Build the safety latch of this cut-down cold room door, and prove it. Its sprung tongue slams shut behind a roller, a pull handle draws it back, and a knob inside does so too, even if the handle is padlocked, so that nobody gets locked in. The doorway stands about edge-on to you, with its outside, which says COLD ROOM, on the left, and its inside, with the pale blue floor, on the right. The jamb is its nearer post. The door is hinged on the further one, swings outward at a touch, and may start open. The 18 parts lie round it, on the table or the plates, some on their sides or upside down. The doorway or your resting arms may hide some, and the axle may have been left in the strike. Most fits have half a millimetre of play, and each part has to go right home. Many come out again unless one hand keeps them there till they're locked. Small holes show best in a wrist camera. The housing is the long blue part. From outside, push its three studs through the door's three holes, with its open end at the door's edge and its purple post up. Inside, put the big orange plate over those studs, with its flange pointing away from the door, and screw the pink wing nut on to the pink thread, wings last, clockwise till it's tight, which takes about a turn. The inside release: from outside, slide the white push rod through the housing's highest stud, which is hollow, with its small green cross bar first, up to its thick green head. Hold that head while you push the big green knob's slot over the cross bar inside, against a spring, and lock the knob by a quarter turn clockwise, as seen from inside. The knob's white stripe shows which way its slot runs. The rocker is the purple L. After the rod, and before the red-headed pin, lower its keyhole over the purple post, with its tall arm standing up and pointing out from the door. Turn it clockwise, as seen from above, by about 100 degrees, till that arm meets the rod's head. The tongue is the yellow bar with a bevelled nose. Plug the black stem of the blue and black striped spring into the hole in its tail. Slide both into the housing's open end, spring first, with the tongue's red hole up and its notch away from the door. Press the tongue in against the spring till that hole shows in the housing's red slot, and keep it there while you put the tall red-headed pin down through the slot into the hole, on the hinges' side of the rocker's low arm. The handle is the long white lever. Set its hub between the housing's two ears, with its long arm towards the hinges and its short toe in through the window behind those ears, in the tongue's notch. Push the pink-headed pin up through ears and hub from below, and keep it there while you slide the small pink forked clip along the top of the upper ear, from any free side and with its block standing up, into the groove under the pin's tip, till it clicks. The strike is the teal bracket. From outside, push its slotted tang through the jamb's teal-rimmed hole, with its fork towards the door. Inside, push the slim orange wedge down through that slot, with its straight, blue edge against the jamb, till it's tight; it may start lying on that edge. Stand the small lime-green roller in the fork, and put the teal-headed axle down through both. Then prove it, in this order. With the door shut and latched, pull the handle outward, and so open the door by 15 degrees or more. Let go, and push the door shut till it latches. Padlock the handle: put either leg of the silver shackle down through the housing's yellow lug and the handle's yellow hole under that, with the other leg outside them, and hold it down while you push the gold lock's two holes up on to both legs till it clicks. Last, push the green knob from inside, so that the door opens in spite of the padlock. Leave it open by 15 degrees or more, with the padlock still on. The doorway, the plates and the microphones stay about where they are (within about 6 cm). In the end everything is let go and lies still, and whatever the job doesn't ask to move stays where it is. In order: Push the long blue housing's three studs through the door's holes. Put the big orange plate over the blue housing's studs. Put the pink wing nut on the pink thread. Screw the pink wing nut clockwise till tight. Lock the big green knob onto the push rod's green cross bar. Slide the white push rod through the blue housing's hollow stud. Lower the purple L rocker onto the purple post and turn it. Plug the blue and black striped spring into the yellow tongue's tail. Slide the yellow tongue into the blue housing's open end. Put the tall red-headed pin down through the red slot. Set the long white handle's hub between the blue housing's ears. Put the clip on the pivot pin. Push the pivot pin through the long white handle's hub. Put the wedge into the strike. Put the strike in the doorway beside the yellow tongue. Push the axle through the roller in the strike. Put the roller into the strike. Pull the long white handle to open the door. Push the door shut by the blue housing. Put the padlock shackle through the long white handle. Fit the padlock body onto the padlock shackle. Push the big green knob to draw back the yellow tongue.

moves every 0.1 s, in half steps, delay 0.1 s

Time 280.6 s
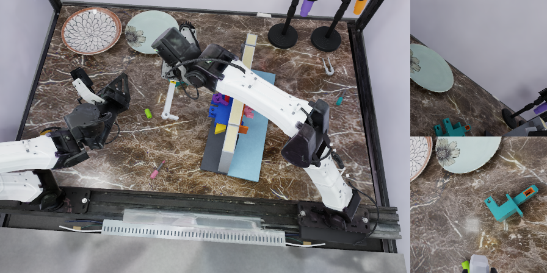C567 R486678379470573562594535504014 L454676366523508597569428489028

R506364492511460525490 L549494482509522556500
R517382489509456520490 L551496481511524558500
R529396483507454512490 L551498483511524560500
R539412478504452508490 L551504483511524560500
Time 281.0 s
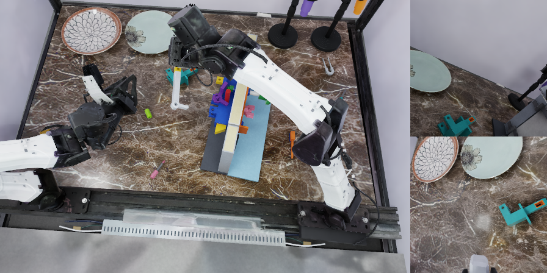C567 R489666380457570557590541518014 L461673364530509595581446479028

R547428476502452504490 L553506481511524560500
R551440471502448504490 L553504481513524559500
R554450465500442504490 L553502481515524559500
R558460457502438508490 L551502481515524557500
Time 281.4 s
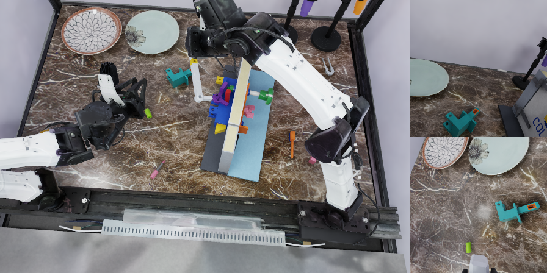C567 R497660380449571548586539533014 L467672361537513592589469468028

R556464453507434512490 L551502481517526557500
R557476441511442515490 L549502482517524553500
R553476437517450521490 L545504484514522549500
R543474438519460525490 L539504484514520543500
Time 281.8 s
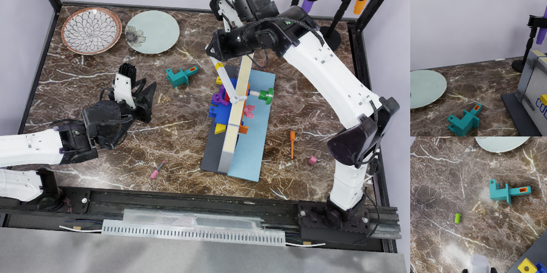C567 R511662376442575532578539550014 L474671359543516589590493457028

R537470444525468529490 L535504486512518539500
R534470450528472531490 L535502486512518537500
R542482452530476531490 L537502486512518535500
R524476467525480527490 L529502489509516528500
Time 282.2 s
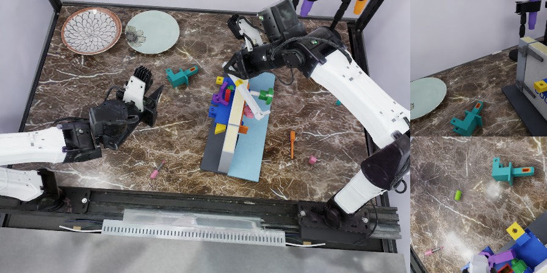C567 R521666366435571527570541559014 L478671357547519586586511451028

R503466482523484525490 L533502486514518533500
R482458497521486521490 L539500486516520539500
R478468499515488517490 L551496481520524545500
R482474495511488515490 L555496479520526547500
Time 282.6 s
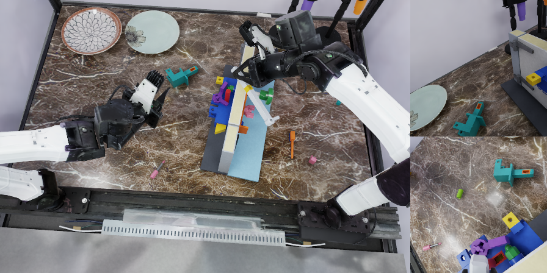C567 R525665364431566529566540564014 L483670356550521584580526446028

R484476493509490516490 L553498479522528549500
R484476493509490514490 L551500479522528549500
R488478495509492512490 L551500479524528549500
R490476496508494510490 L551500479525528551500
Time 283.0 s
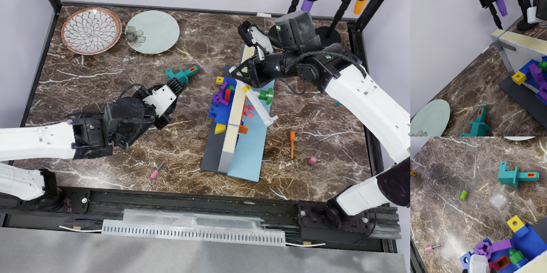C567 R524665363428564528563541566014 L490668353555524580565547441028

R496482498506498508490 L553500477524528549500
R498492498 L551500479526528549500
L551502477526530549500
R500504502 L551502477526530549500
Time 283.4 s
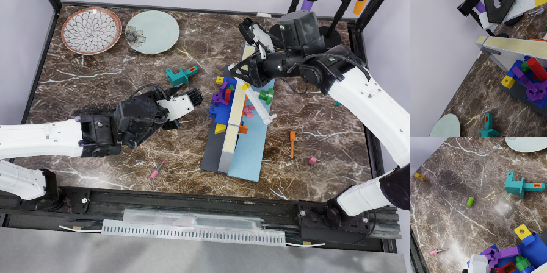C567 R523661363425559529559541569014 L497666351559528576546566441028

R500506502 L551500477526530547500
R502506502 L551498477526530547500
R502506502 L551500477528530547500
R502506502 L551502477528530547500
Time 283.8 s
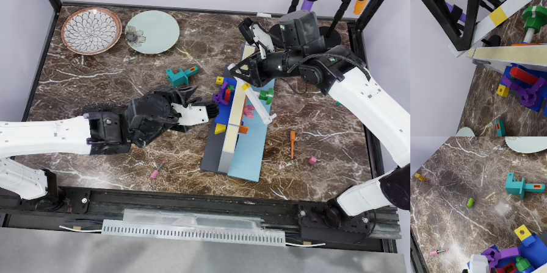C567 R523661363425559529559541569014 L504665348562531572523580445028

R500506502 L551504477528532547500
R500506502 L551504477528532547500
R500506502 L551502477528532545500
R502506502 L551502475528532545500
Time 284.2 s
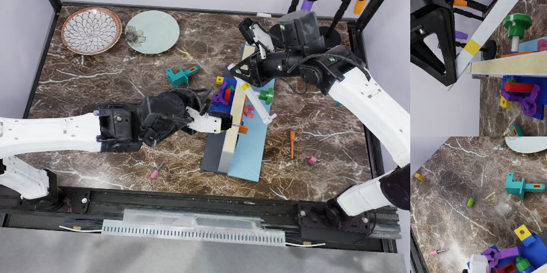C567 R523661363425559529559541569014 L511663346565535568498589455028

R502506502 L551504475530532543500
R502506502 L551504475530534543500
R500506502 L547506476530534543500
R500506502 L547506476528534543500
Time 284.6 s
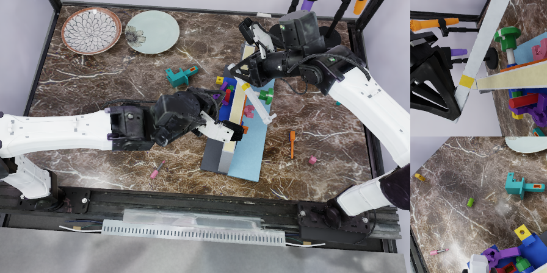C567 R523661363425559529559541569014 L518661343567539563476592469028

R500506502 L539506478526530539500
R502506502 L535510480522526535500
R500504500 L531514484517522527500
L533512488515518519500
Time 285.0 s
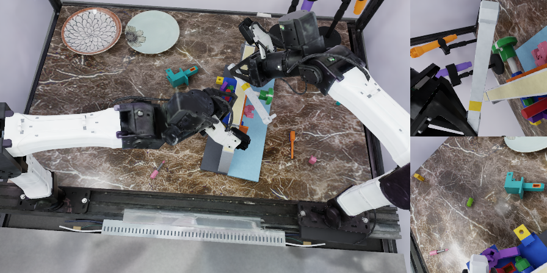C567 R523662363425559529560541569014 L523660341568543560458589484028

L532516498509514514500
L528516505504510508500
L524516509502506504500
L522514509
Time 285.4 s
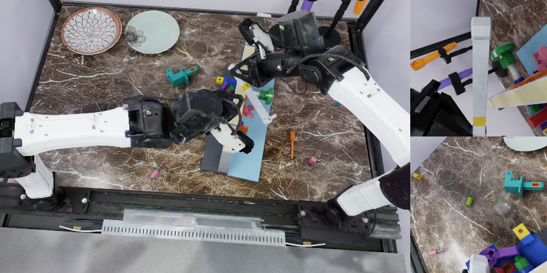C567 R523662363425560529560541568014 L527661341568544558452587490028

L521512511
L521508515
L519508519
L517504519
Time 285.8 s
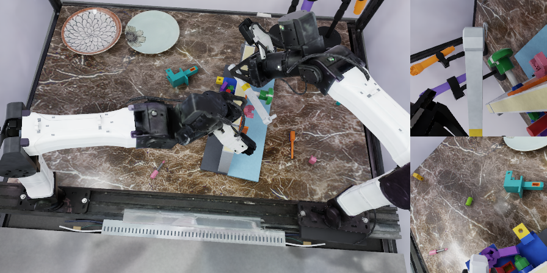C567 R523662363425560529560541568014 L529663341568546557450586491028

L513502517
L511498513
L511494511
L511496511
